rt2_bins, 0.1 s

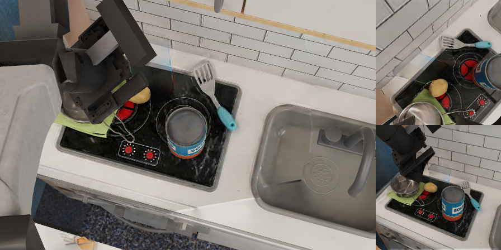R 388 88 99, 43 -32 -84, -69 -72 -8, 63. Camera 164 -102 814, 27 7 -96, 26 -97 0

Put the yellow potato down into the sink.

0 129 127 127 128 128 127 35
